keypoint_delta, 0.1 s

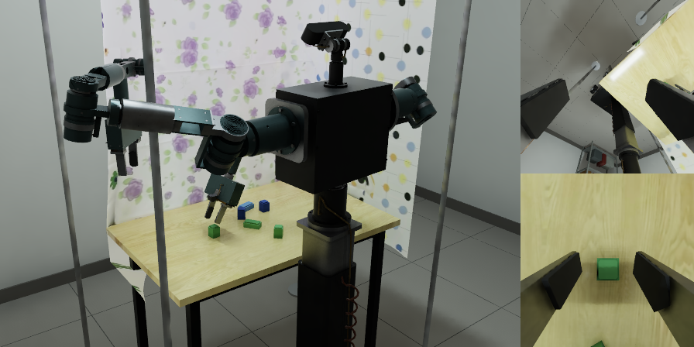R -173 833 1814, -36 88 -31, -65 0 76, 54. L -380 515 1473, 1 100 -2, 14 2 99, 80. Camera 911, 0 34 94, 100 0 0

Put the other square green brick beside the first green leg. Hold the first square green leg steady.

R500498501500500501500499501 L500500500
